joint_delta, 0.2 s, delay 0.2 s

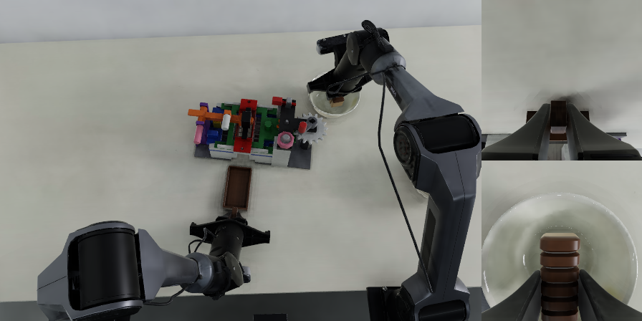R joints 10 129 -101 1 55 -3, 484 -223 69, 20 3 -98, 20 -98 1, 28. L joints -77 113 -39 85 39 31, 194 30 16, 64 -8 -76, 14 99 1, 12. Camera -17 -1 830, 40 1 -92, -2 -100 -2

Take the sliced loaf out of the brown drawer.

R500516539503434494495 L538505479516485527488
